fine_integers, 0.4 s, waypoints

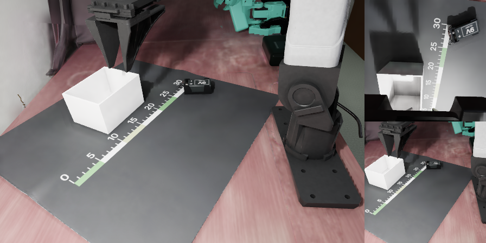R 290 -89 110, 1 0 -100, -91 41 -1, 33. Camera 146 292 294, 10 -77 -62, -99 -7 -7
28972,-8880,11035,-17073,26306,-109,3261

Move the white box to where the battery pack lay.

29963,-8676,7294,-16767,26371,-180,3477
